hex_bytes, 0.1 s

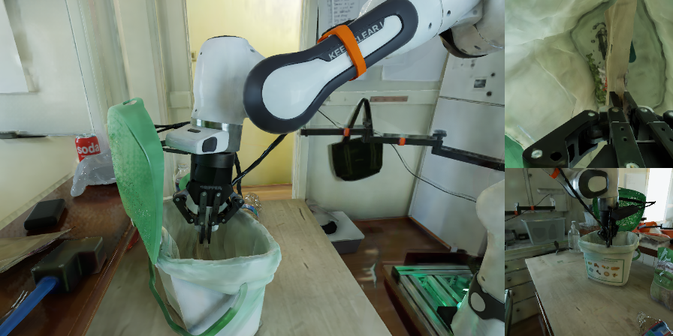R -91 298 429, -15 98 -12, 95 18 25, 9. Camera 485, 0 35 94, 100 1 0

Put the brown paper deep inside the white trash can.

7FE8047FD800800800FF7
